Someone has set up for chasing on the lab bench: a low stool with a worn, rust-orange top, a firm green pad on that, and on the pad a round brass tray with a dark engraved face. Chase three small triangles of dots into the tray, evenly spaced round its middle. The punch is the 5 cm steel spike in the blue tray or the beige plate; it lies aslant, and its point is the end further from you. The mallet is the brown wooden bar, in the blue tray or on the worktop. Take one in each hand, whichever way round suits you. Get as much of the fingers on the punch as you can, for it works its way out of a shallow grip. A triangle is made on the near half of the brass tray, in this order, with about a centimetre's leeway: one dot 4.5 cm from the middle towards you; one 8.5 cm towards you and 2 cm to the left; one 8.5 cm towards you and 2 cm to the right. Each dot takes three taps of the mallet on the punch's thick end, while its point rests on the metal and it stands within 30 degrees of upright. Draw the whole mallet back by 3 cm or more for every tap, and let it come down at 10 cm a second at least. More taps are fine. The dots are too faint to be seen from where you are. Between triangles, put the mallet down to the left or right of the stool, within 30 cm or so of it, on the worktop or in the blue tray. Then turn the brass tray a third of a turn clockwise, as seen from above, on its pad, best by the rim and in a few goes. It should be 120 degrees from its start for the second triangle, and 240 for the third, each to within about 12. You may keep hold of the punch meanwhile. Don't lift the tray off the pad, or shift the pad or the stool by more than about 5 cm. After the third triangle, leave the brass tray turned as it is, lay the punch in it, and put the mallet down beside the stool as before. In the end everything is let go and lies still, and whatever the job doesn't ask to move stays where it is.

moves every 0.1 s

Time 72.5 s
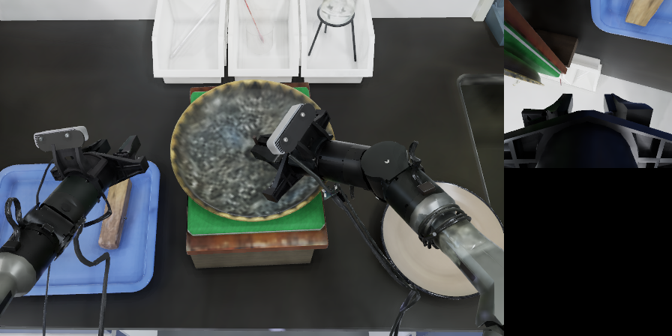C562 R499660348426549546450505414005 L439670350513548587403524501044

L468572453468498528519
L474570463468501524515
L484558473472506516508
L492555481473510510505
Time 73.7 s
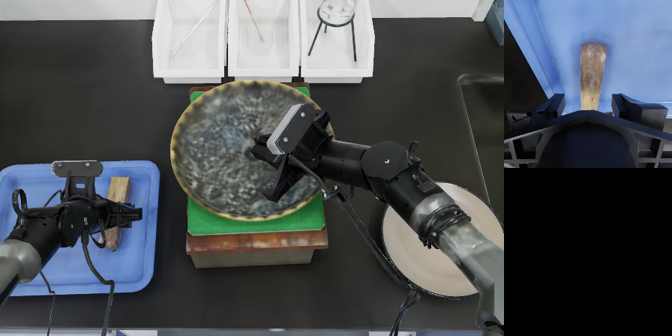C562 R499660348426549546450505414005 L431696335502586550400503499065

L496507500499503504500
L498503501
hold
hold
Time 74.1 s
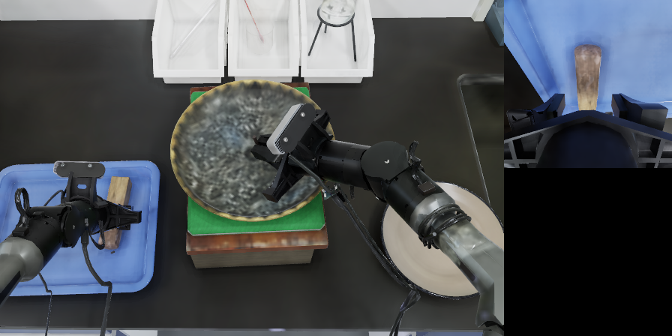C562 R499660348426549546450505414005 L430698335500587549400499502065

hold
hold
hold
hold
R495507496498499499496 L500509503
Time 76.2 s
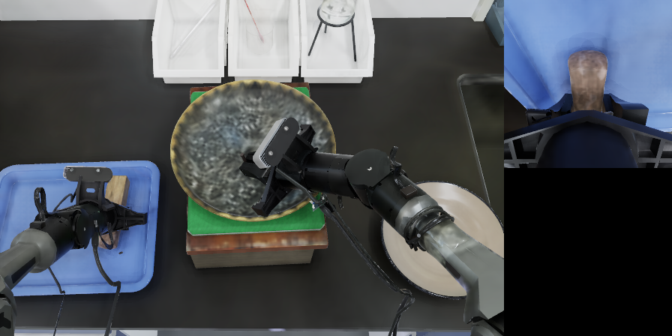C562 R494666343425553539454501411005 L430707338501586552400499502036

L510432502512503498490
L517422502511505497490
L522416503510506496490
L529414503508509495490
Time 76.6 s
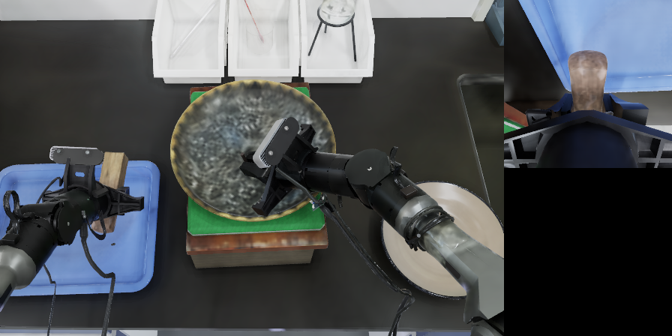C562 R494666344425553540454501411005 L435683339506579561400503507036

L533415502507511494490
L543424501503515494490
L552431501501518495490
L563443500498522496490
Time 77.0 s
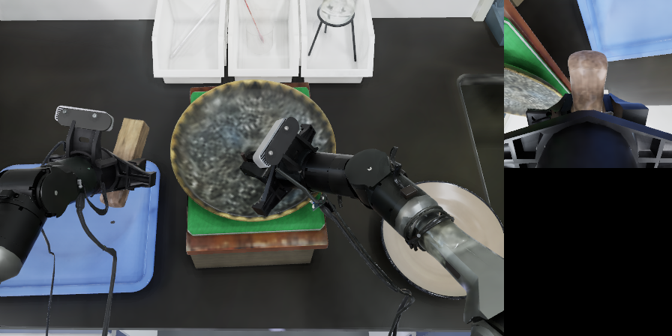C562 R494666344425553540454501411005 L449660341521576561403508524036

L569454500495524496490
L573469499493525497490
L575478498492526498490
L567483498493523498490
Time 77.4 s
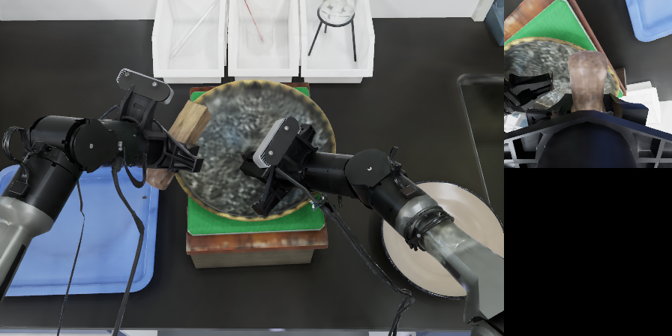C562 R494666344425553540454501411005 L472651342537580547413512548036

L558484497494519498490
L535486496497512498490
L518487495499506498490
L507487495500503497490
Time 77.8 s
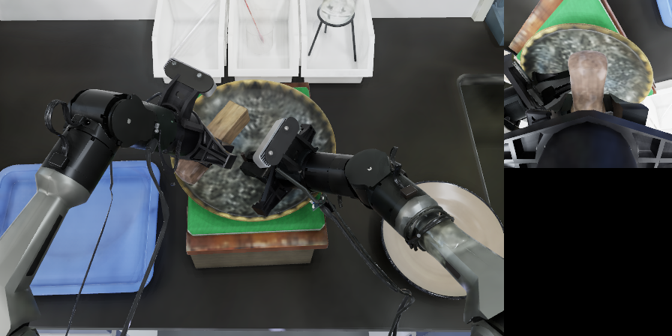C562 R494666344425553540454501411005 L483651343542583538420515558036

L504486495501502497490
L503486495501501497490
L503486495501501497490
L503487496501501497490
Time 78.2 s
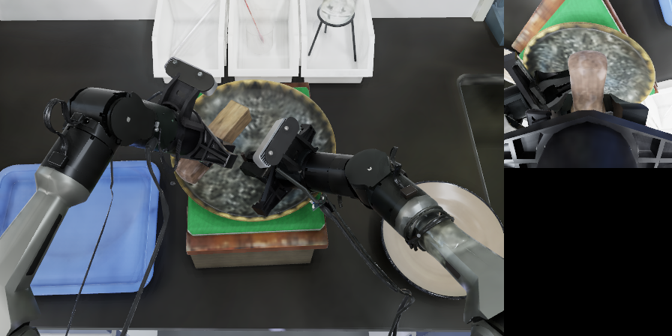C562 R494666344425553540454501411005 L484650343543582537420516558036

L502490497
L500492498
L499495499
L499497499
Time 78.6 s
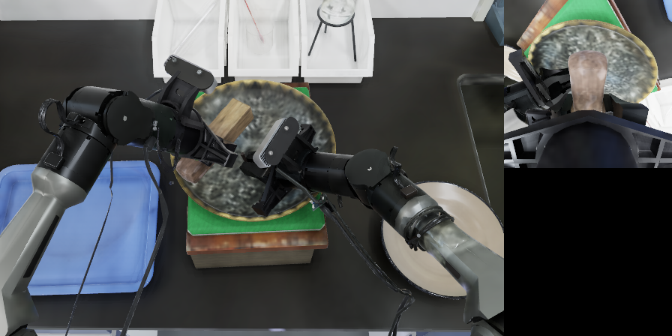C562 R494666344425553540454501411005 L484648342545581537421517559036

hold
hold
hold
hold
R501509500499499499496 L505515499499500501490
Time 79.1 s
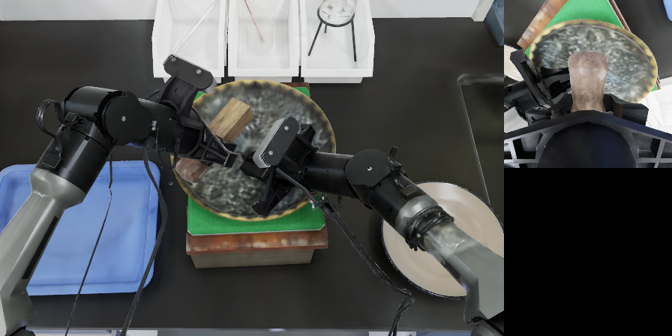C562 R494666344425553540454501411005 L484648342545581537421516559036

R501519500497499497496 L509529497
R501520499497499496496 L512538496498500502490
R502516499498498497496 L515541497
R502511499499499497496 L515540497
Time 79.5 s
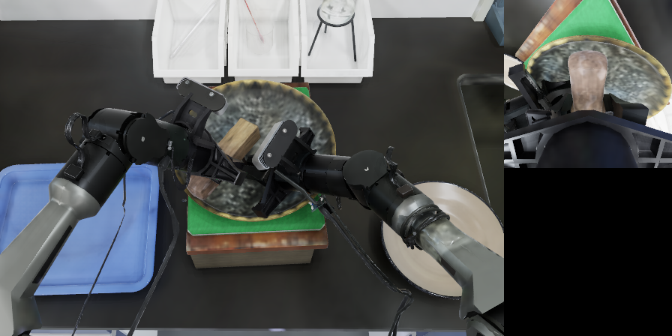C562 R494669344426555539454500411005 L487659339544583535421517559036

R501509499 L515542498
R501508499499499498496 L497490505502500500490
R501508499 L480443509502500499490
R501509499 L484462504499501501490
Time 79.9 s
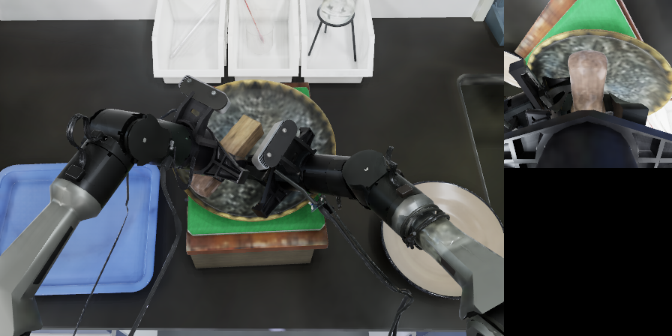C562 R494669344426555539454500411005 L488657340545581537421517560036

R501510499 L495495501499500502490
R502511499 L507530496497500503490
R502511499499499498496 L513545494496501503490
R502510499 L514547497498500503490
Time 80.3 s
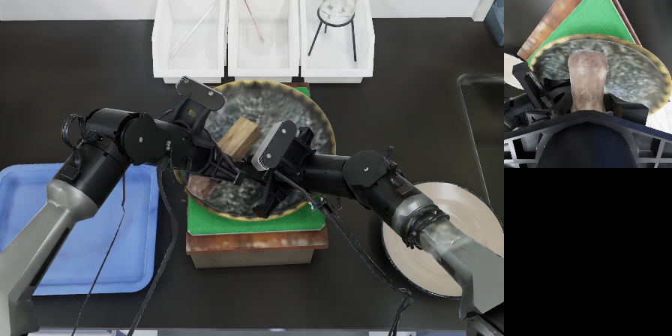C562 R494669344426555539455502411005 L488658339545582535421517559036

R501509499 L514547499
R501508499 L497494507502499500490
R501507499498500500496 L479443512503499499490
R501508499 L485462505499500501490
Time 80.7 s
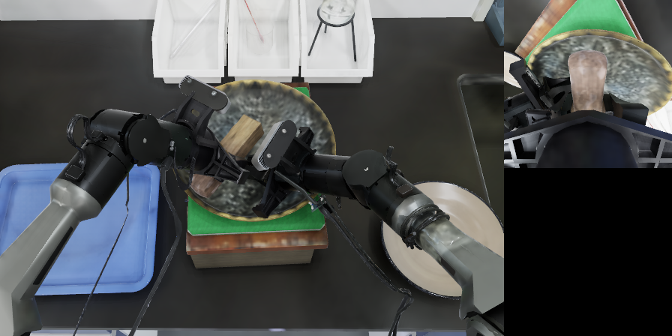C562 R494669344426555539455502411005 L488657340545581537421517560036

R501509499498499498496 L494495501
R502510499 L507531496497500503490
R502511498498499498496 L512545495496501504490
R502509499 L514545497498500502490
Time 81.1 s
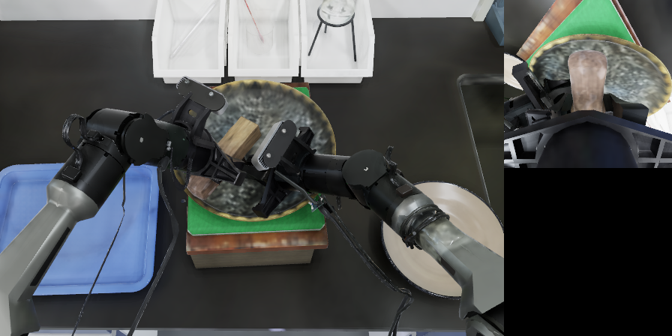C562 R494669344426555539455502411005 L488658339544582535421517559036

R501508499 L514546499
R501496499500500501496 L497494507502499500490
R500484499502501504496 L480442512503499499490
R494482486502498503496 L474448495
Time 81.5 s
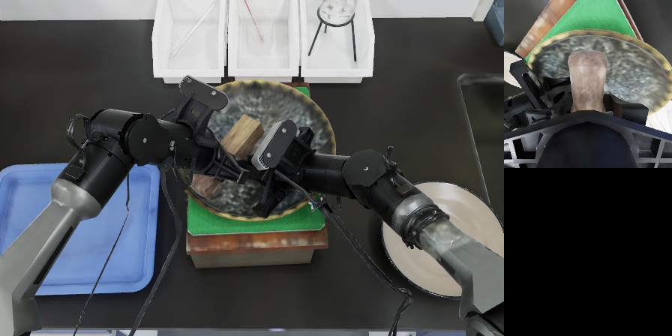C562 R494669344426555539454501411005 L487653341545581538421517559036

R488481474502495503496 L473468480
R485484470502494503496 L480494472
R484488471501493502496 L486505472497501502490
R490499482500495500496 L496520482497501502490
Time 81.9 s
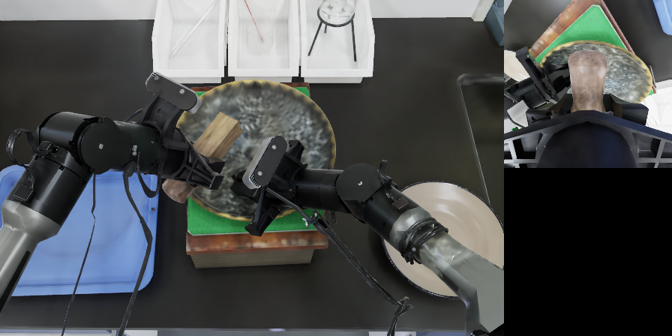C562 R490669335424555534460501408005 L480646332545580539421516559036

R496508491498498499496 L504532489497501502490
R499509494498498498496 L510541495497500502490
R501511495499498497496 L515544498497500502490
R501510495499498498496 L516543498
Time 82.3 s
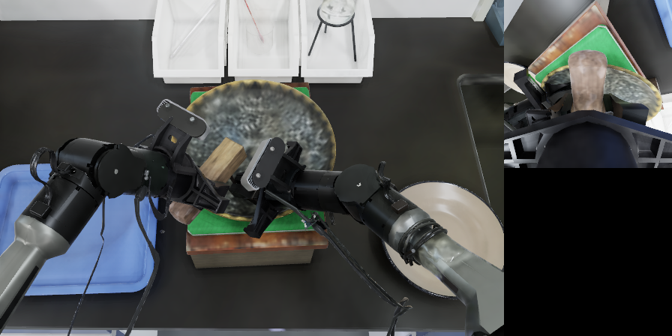C562 R490669335424555533460501408005 L482656329544582536421517559036

R500508496 L515545499
R500507496 L497496507501499500490
R500506496498499499496 L481444514502499499490
R500507495 L486462508
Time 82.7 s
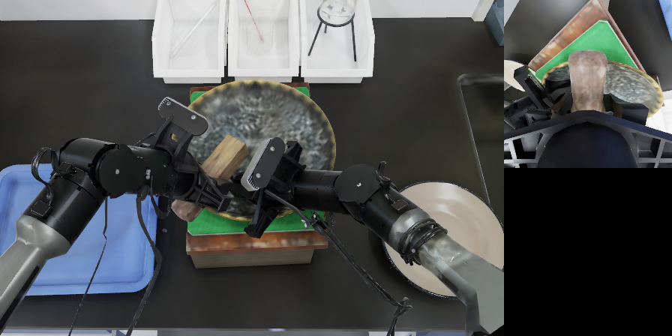C562 R490669335424555533461501408005 L483655330545581537422516560036

R500508495 L496498502498500502490
R500509495498498498496 L508535496495500503490
R501510495498498498496 L513548495495501504490
R500509495 L514549499497500503490
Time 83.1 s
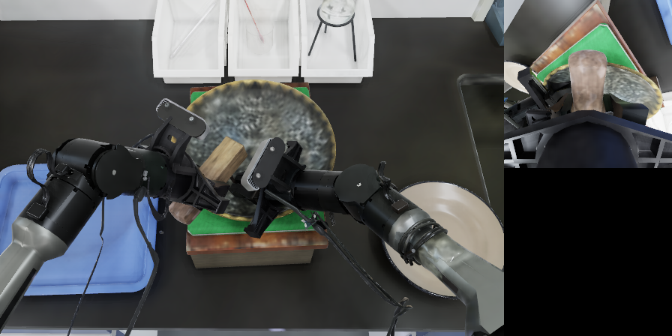C562 R490669335424555533461501408005 L483656328545582536422517560036

R500508495 L514550501
R500507495 L497497508501499500490
R500506495498499499496 L480444515503498499490
R499507495 L485462508500499501490
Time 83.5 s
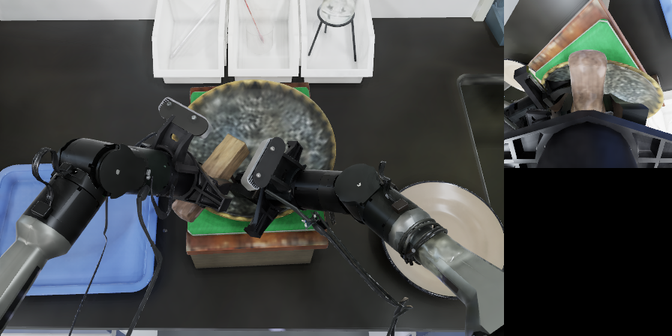C562 R490669335424555534460501408005 L482652330546580538421516559036

R500508495 L496497502498500502490
R500509495499498498496 L508534496495501503490
R500510495498498498496 L512548496494501504490
R500509495498498498496 L514551498497500503490
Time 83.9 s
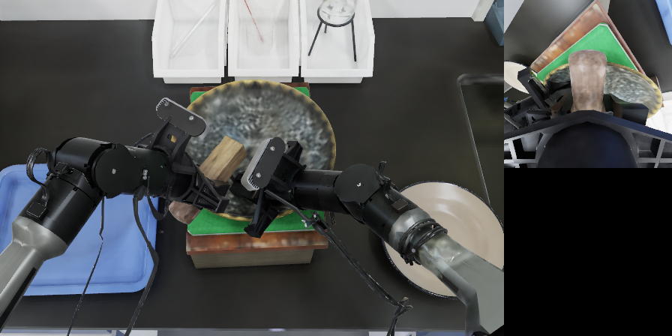C562 R490669335424555534460501408005 L482654329545582536422517560036

R500508495 L515550500
R499496495500499501496 L497497507501499500490
R498484495502500504496 L480444515502498499490
R510483495502502503496 L493448511
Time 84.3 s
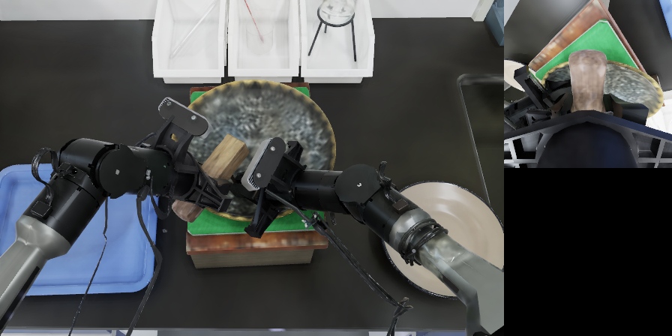C562 R490669334424555534460501408005 L482651330546580538421516560036

R523482496502505503496 L511471507
R527486498501506503496 L525500502
R527491502500507502496 L527513503496500502490
R517500503499504500496 L522527503496500503490
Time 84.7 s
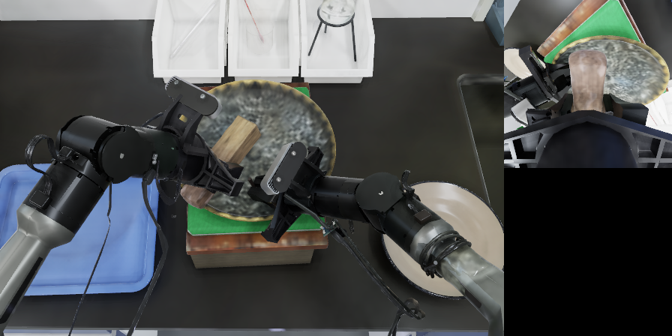C562 R498669333426556537455500410005 L488646331546580538422517560036

R508508502497502499496 L517536502497499503490
R504509500498500498496 L515543502497499503490
R504511500 L514547502497499503490
R504509500 L514548502499499503490
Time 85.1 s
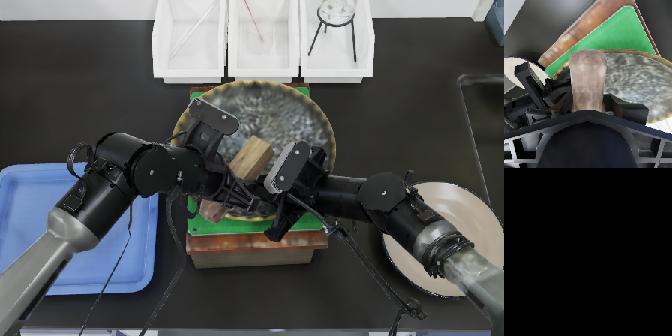C562 R499669334426556537455500411005 L493657329545582535422518560036

R504508500 L514549501
R503507500 L497495508502498501490
R503506500 L479442515504498499490
R502507499 L483462509500499502490
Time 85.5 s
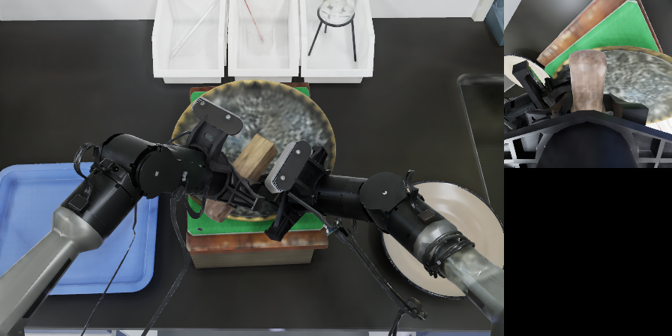C562 R499669334427556538454500411005 L492652331546581537422517560036

R502508499 L493496504
R502509499 L506531497497500504490
R503510498 L512546496496501504490
R502509499 L514547499499500503490
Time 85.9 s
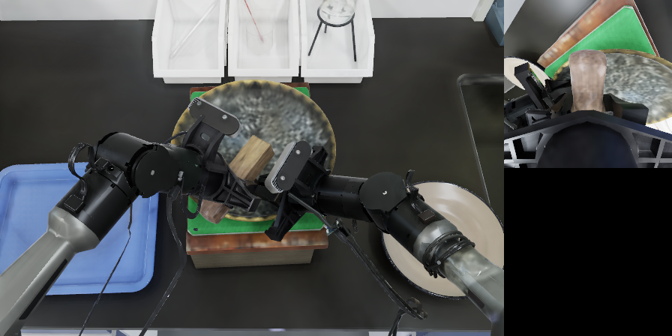C562 R499669334427556538455501411005 L493657329545582535422517560036

R502508499 L514548501
R502507499 L497495508502498500490
R501506499 L479442515504498499490
R501507498 L484462508500499502490
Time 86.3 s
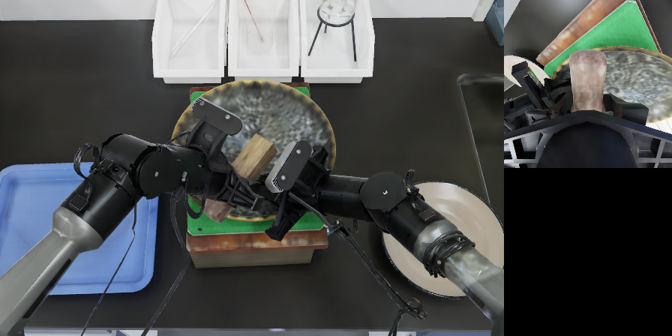C562 R499669334427556538454501411005 L492652331546581537421517559036

R501508498 L494496503
R501509498 L506531497497500503490
R502510498 L512545496496501504490
R501509498 L514546499498500503490
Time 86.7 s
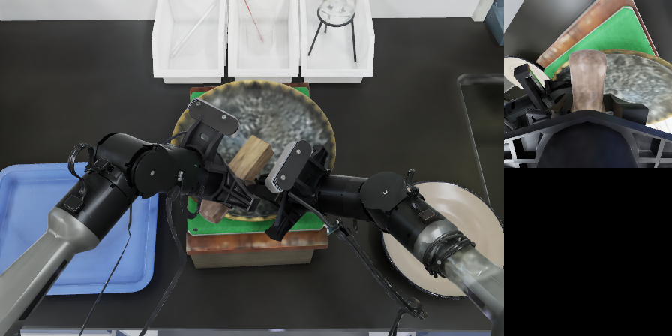C562 R499669334427556538455501411005 L492657329545582535422517560036

R501508498 L515547500
R501496498499500502496 L497495508502499500490
R500485498501501504496 L479442515504498499490
R499487498501500503496 L480449510
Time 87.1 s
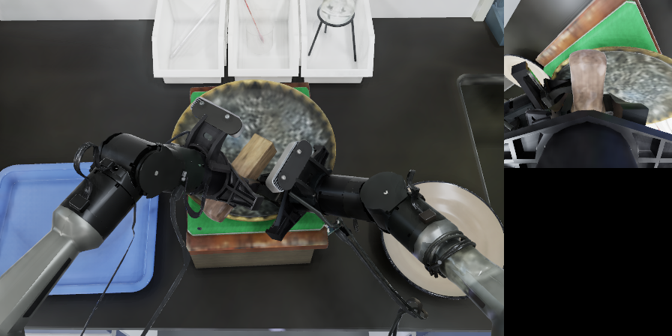C562 R499669334427556538454501411005 L493656330545582536422517560036

R499488498501500503496 L486469506
R499488498501500503496 L495495502
R499488498501500503496 L499506501
R499488498501500503496 L499506502
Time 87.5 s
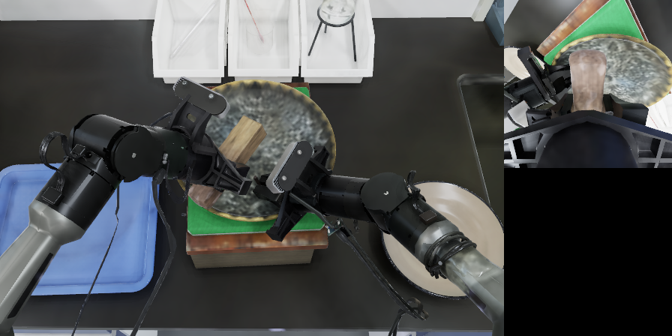C562 R500669334427556538454501411005 L489646331546580538421517559036

R499488499501500503496 L500505503
R499490499 L500505503
R499492500 L500504503
R500495501 L500503502
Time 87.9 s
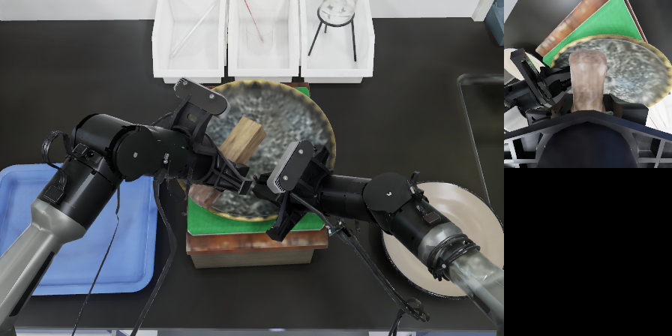C562 R499666333426555538455500411005 L489647332545581538421517559036

R500497501 L500502502
R500498501
R500498501
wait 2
L483503503501495500490
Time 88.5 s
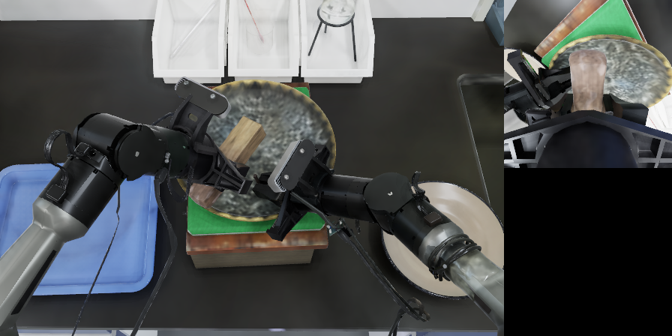C562 R499666334425555538454500411005 L489648332544581538421516559036

L465508505502489501490
L440515509505481501490
L422517514507476501490
R500489502507495497496 L417525516507473502490
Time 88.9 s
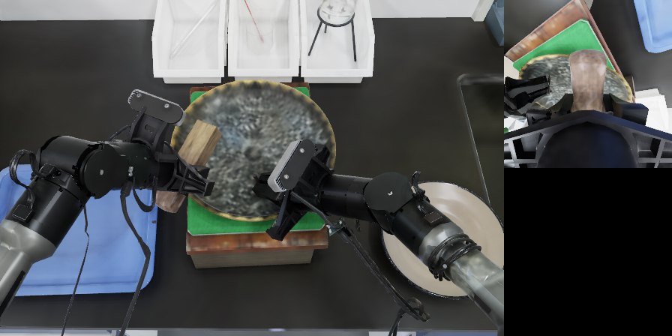C562 R499666334425554539454500411005 L470654334534581548411513543036

R500479504514490493496 L419533516506473504490
R500480508520483487496 L426545514503476505490
R501486510523479481496 L433553512501479506490
R501496513523477477496 L444561510498483507490
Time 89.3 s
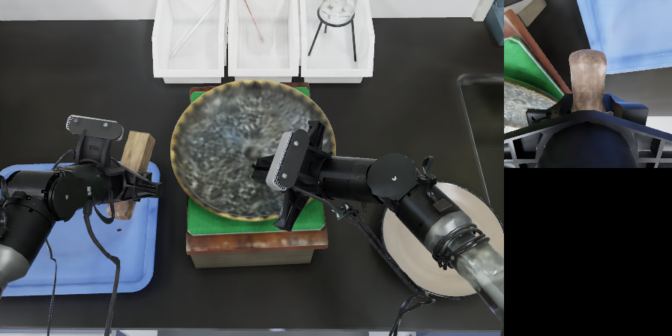C562 R499657336425555536473525407005 L446669337516582555402506519036

R501506516522477474496 L452567508495486507490
R501512517521477473496 L458574507492489507490
R502512518521477473496 L460577505491490506490
R501511519521478472496 L470573503489493505490
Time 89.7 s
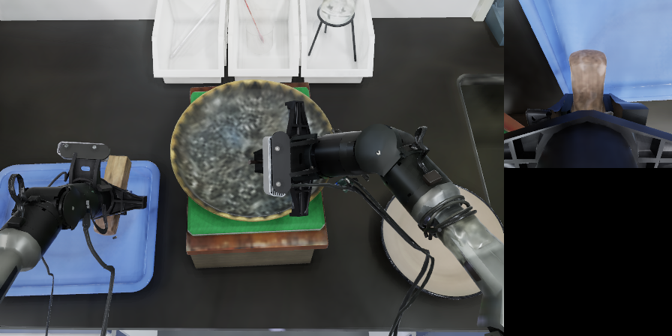C562 R499658340432568529510548413005 L433692338504587549400501506036

R500510518521478472496 L479569501488495504490
R500510518520478471496 L489553499491498503490
R500509519521478471496 L493539497494499502490
R501509519520479470496 L495522496497500502490
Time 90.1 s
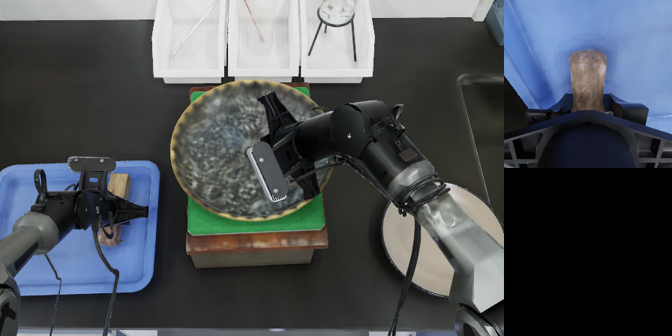C562 R499661344448581528548555432005 L430708339501591541400500503036

R501510519520479469496 L496511496
R502514517517481469496 L496506495
R503518514515482471496 L496505494
R503518511511488479496 L497505494
